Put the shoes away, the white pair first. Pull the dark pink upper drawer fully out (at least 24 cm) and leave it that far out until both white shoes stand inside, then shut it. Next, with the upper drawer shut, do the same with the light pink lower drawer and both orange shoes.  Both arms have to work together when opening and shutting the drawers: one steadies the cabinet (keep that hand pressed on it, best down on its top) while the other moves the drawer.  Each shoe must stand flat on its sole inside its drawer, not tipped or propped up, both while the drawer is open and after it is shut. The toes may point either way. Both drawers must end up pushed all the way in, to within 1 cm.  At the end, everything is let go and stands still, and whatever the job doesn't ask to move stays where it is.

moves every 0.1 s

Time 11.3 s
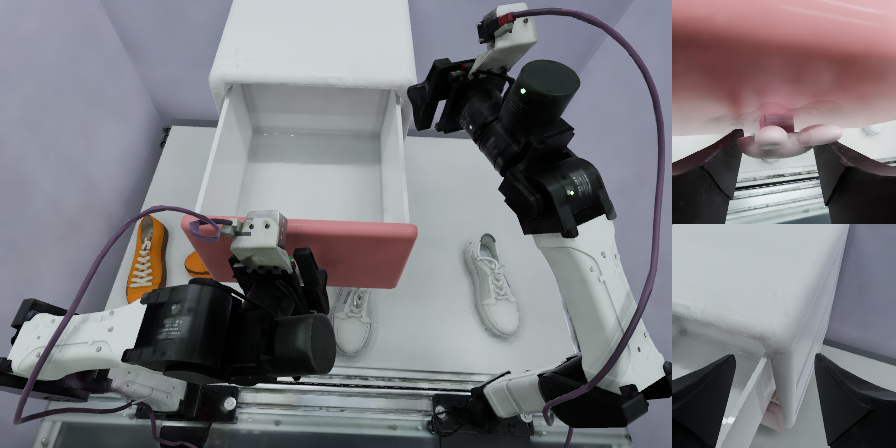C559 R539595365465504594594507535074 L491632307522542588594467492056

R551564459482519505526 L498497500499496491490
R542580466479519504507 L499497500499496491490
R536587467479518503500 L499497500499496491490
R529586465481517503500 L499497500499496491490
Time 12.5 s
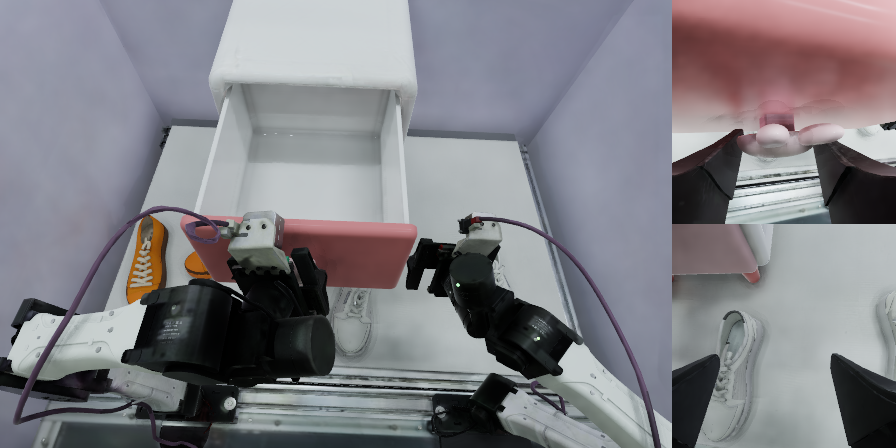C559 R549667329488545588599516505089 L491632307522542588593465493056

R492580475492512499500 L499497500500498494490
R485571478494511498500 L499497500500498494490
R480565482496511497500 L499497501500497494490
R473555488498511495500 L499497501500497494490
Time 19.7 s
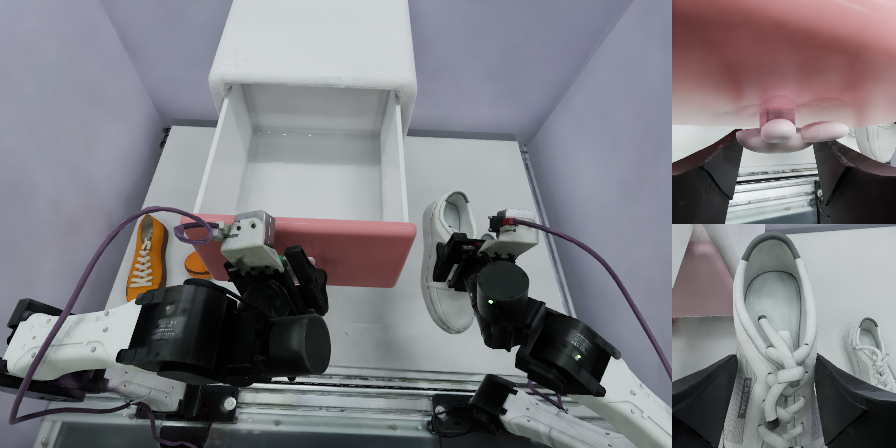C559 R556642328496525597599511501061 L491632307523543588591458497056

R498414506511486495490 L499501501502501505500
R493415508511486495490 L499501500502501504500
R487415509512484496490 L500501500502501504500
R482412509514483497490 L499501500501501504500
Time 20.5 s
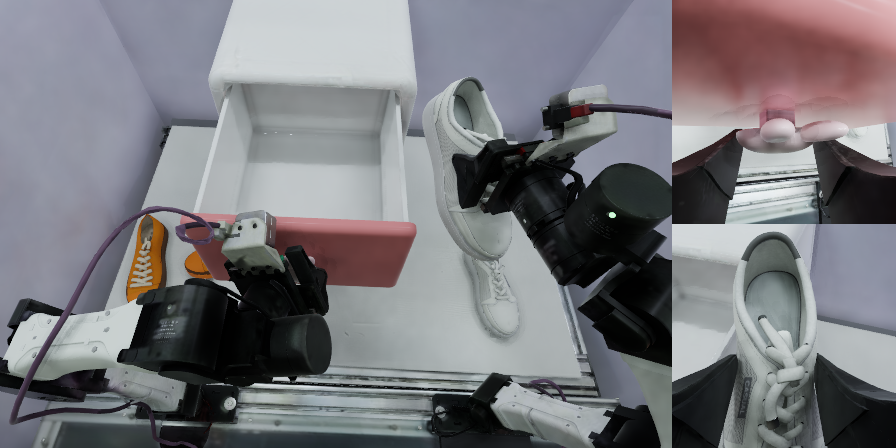C559 R547591336471504596596501529061 L491632307523542588591459496056

R440435511515476503490 L500501500501501504500
R434444511514476503490 L500501500501501503500
R436457506512478504490 L499501500501501503500
R438461500511479505490 L499501500501501503500
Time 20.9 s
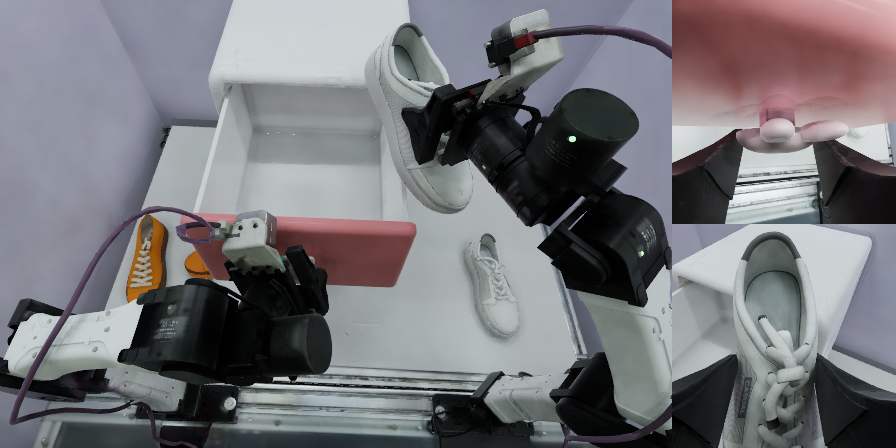C559 R530582344456499590590498544061 L491632307523542588591459496056

R451468495510482506490 L500501500501501503500
R463470494509486507490 L500501500501501503500
R481472492508490507490 L500501500501501503500
R492469491509494508490 L500501500501501503500
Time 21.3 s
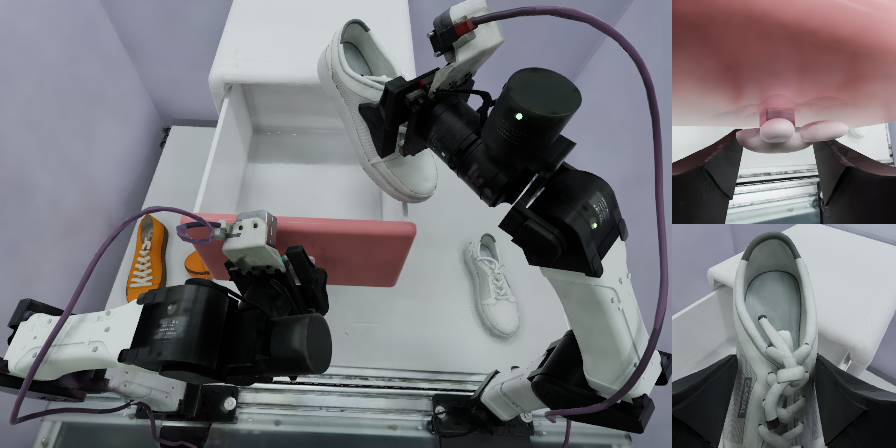C559 R516582346444500583583496556061 L491632307523542588591459496056

R498469490508495508490 L500501500501501503500
R501471490508496508490 L500501500501501503500
R501471490508496508490
R500474491507497508490
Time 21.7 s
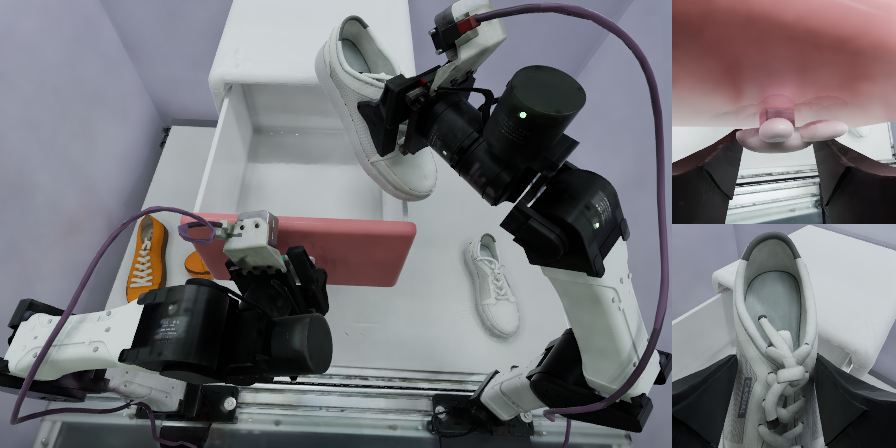C559 R515580345443499582582496557061 L491632307523542588592460496056

R500474492507497508490
R501474492507497508490
R501474492507497508490
R501474492507497508490
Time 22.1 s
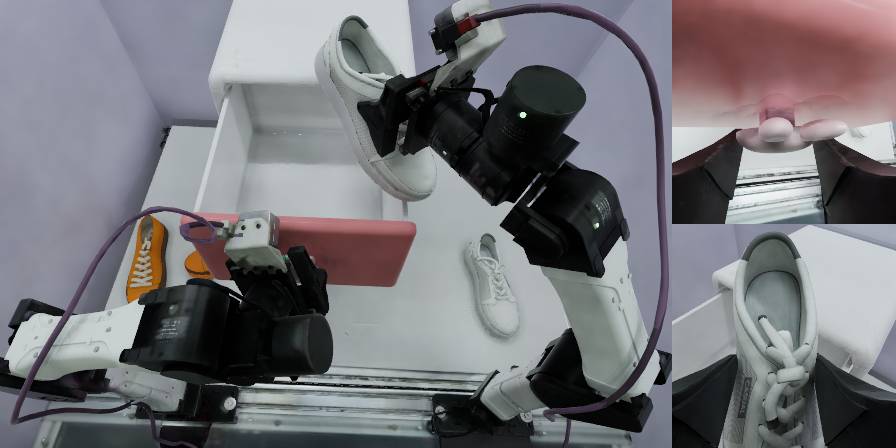C559 R515580345443499582582496557061 L491632307522542588592461495056

R501474492507497508490
R501474492507497508490
R501475492507498507490
R502476493506498507490
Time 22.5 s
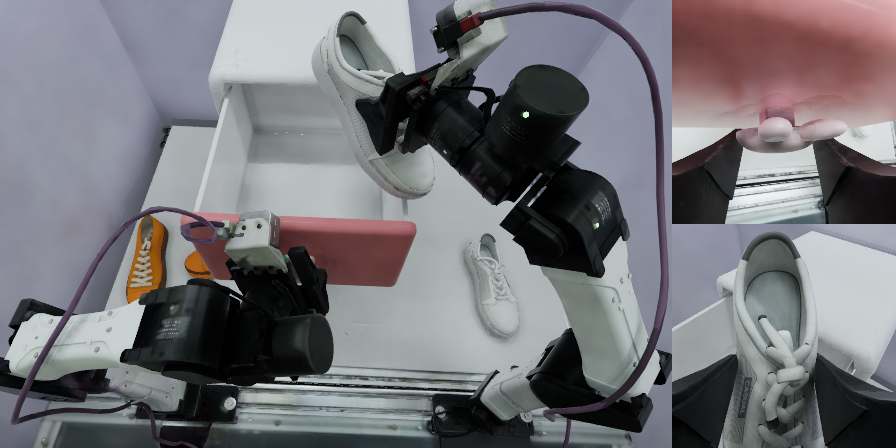C559 R515579345441497581581496558061 L491632307522542588592462495056

R503480494505499506490
R504483494505499505490
R504485496504500504490
R503487496504500504490
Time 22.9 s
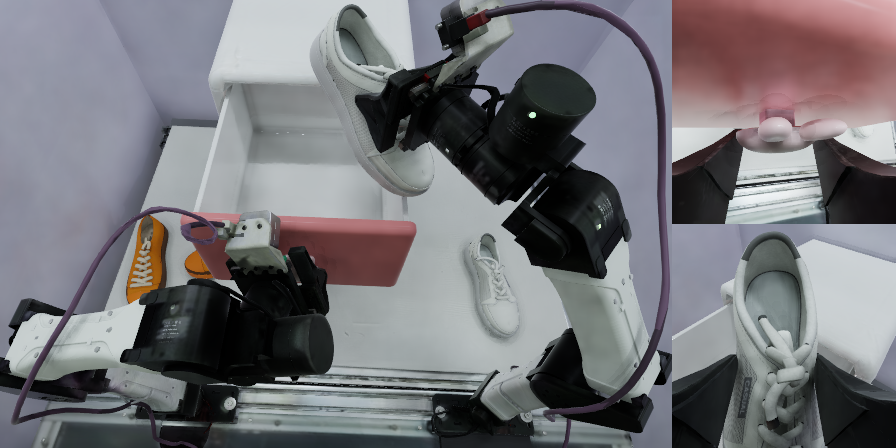C559 R514577345441494580581497559061 L491632307522542588592462495056

R504488496503500503490
R504488496503500503490
R504489496503500503490
R504489496503500503490
R504489496503500503490
R504489496503500503490
R504489496503500503490
R503490496503500503490
R503491496502500503490
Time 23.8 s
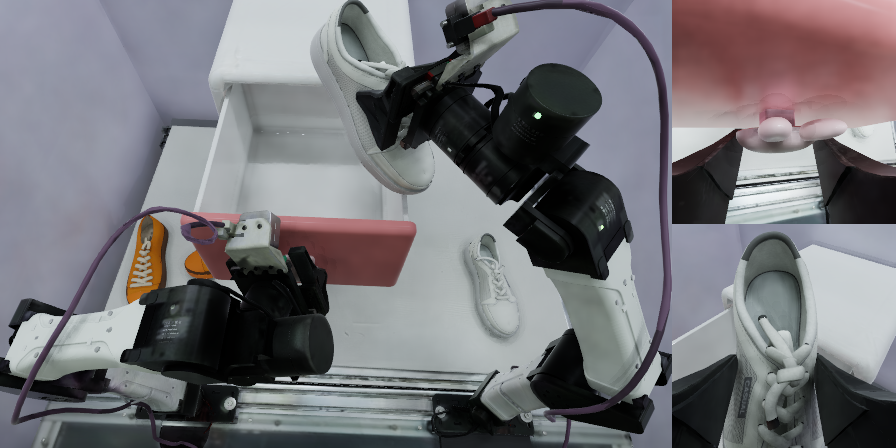C559 R515575344441491580581497559061 L491632307522542588592462495056

R502494497
R501498499
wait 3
R484496504503496499490
R469491508506492499490
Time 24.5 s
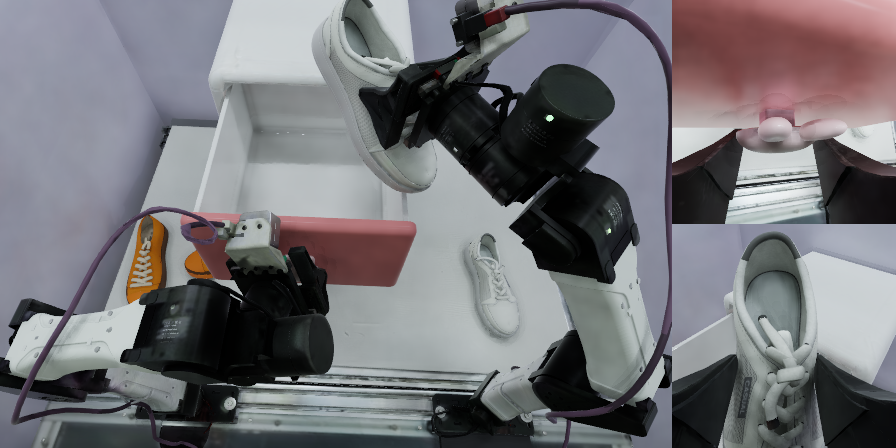C559 R515572343440488579580497560061 L491632307522542588592462495056

R449496511507487497490
R432509515506483495490
R427534515499482491490
R429549512494482488490
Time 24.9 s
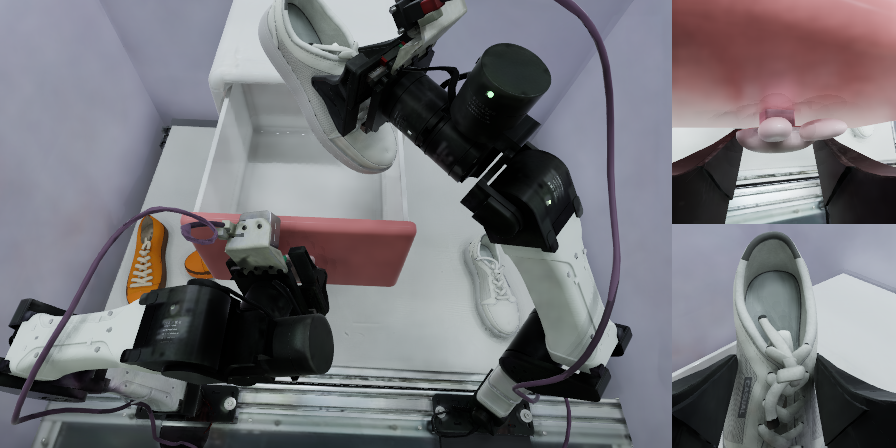C559 R498574347429487569570492571061 L491632307522542588592462495056

R445559506488485487490
R459562501485487486490
R479570500481491483490
R489580503477493480490
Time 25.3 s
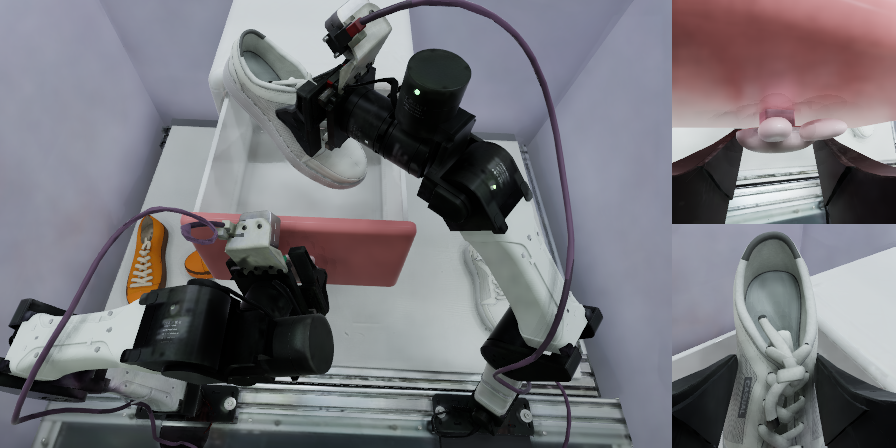C559 R487587348420501561560492579061 L491632307522542588592462495056

R492592510476495477490
R495597516477496475490
R496596526482495475490
R496593532486494475490
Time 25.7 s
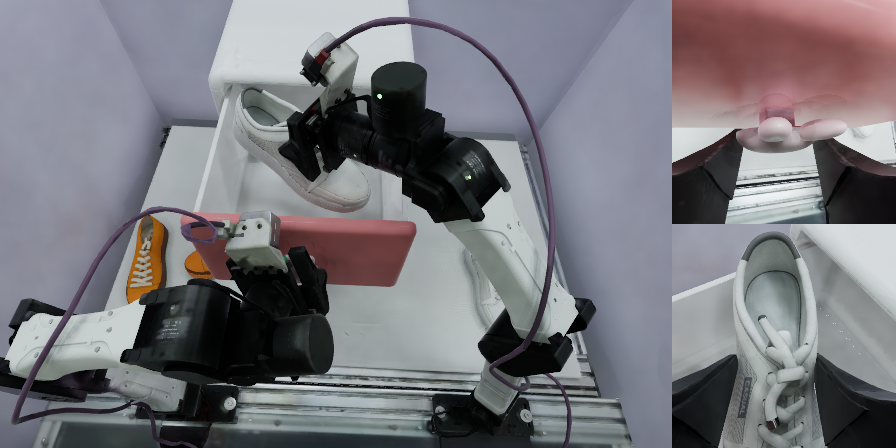C559 R486607351420524554555495583061 L491632307522542588592462495056

R495584534491491477490
R495576532495489479490
R494568528497487482490
R493560524499487485490
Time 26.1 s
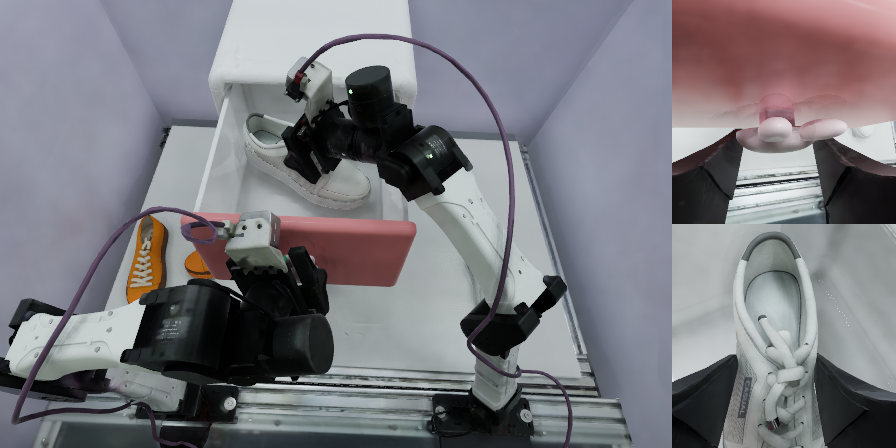C559 R484623360421538548548491587061 L491632307522542588592462495056

R496553515497490486490
R498549508495493487490
R501539503494496489490
R503530500494497491490
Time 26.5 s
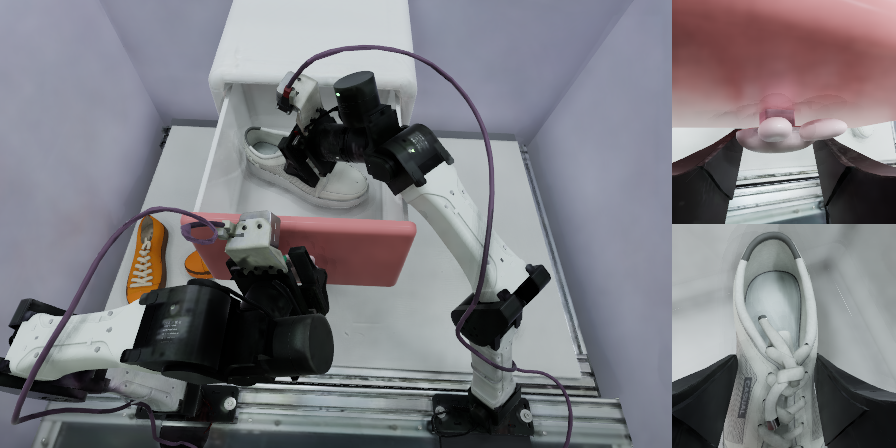C559 R482632364421544542540486590061 L491632307522542588592462495056

R504524500494498493515
R504521500494498494515
R504518500495499495514
R504521500494499495500
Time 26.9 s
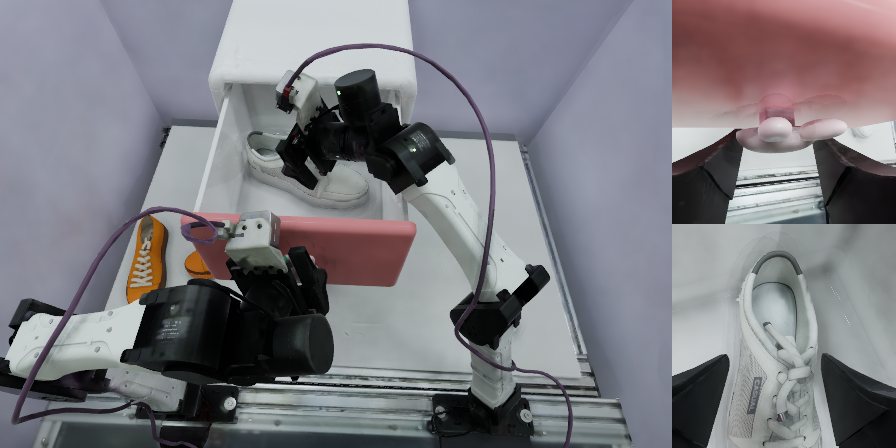C559 R482630364420543542539484591074 L491632307522542588592462495056

R504528500492500493500
R505530500492500492500
R506531499491500492500
R506515497494500498500
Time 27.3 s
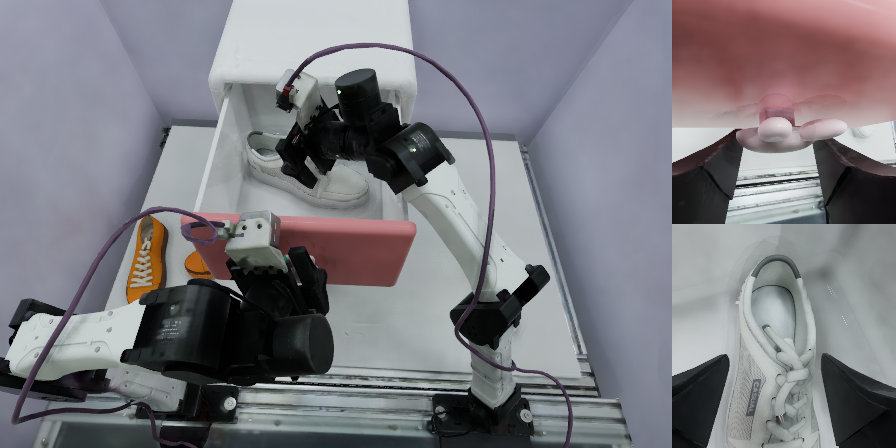C559 R482630364420542542539484591074 L491632307522542588592462495056

R505499494497500503500
R514484487498501506500
R524468479498503507500
R540456473497506508500
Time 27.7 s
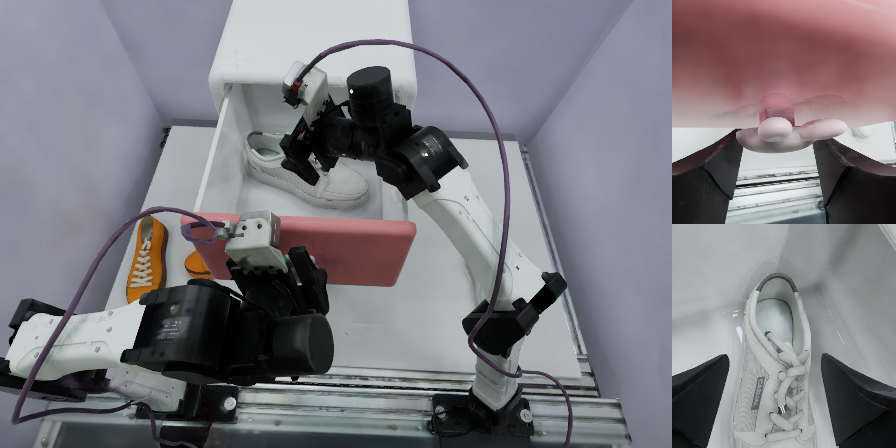C559 R484620361417532545541482589074 L491632307522542588592462495056

R551454472496508508500
R563465478494511507515
R570478485491513505515
R575497493487515503511
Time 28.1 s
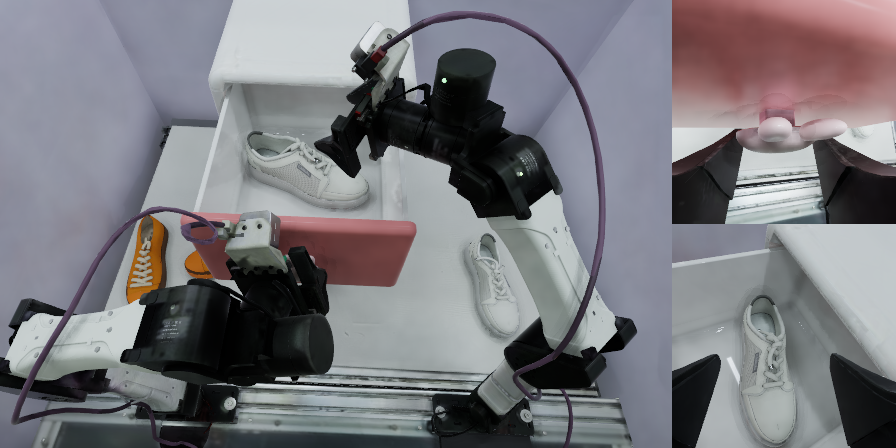C559 R503596352418514555552481583089 L491632307522542588592462495056

R576509497484516502500
R577531499479516500500
R578542500476517499500
R573560500473516497500
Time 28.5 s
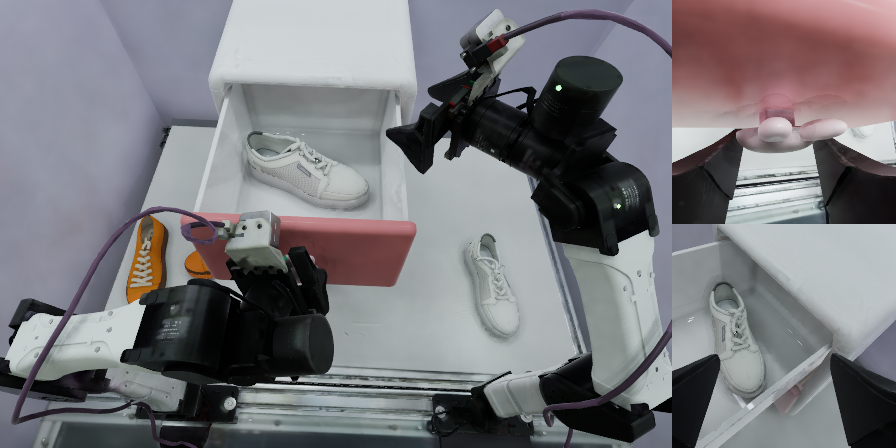C559 R526591350427510567566485574089 L491632307522542588592462495056

R567570500472515497500
R557588500469514496500
R553597501468514496500
R547604501467513496500
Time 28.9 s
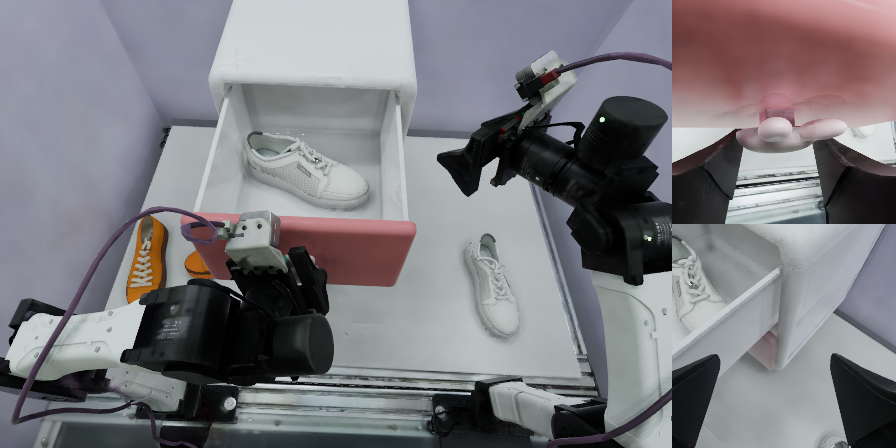C559 R550606349442521579580494560089 L491632307522542588592462495056

R545606500468513496500
R543606498469512496500
R542605496471512497500
R543602495474511497500
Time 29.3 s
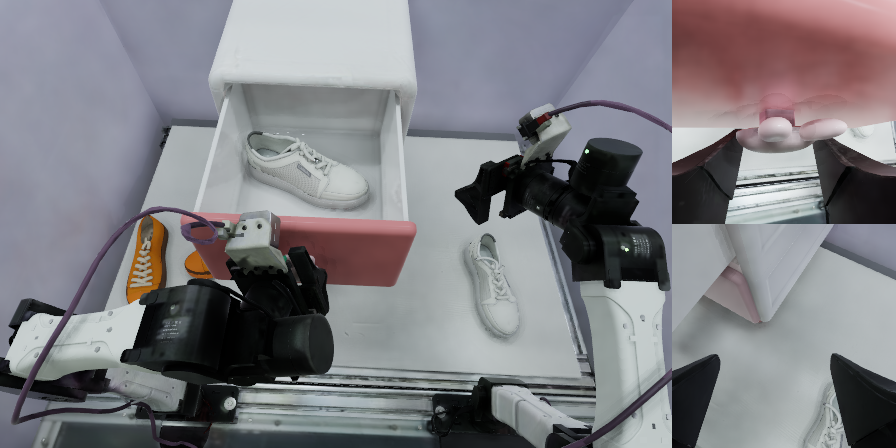C559 R564632349455539580588504547089 L491632307522542588592462495056

R542600493476511497500
R542597492478511497500
R541596490479511498500
R541595487479511498500
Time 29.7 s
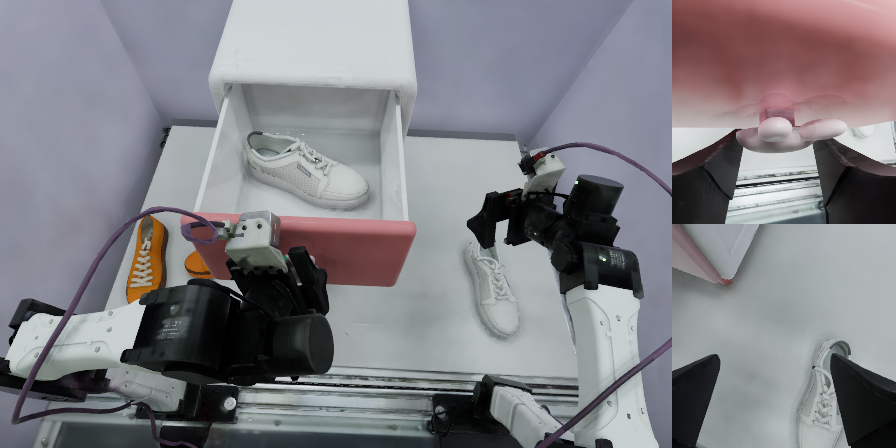C559 R576653348465550579593507536089 L491632307522542588592462495056

R541595485480511498500
R540593483480511498500
R539592480481511498500
R535583479482510499500
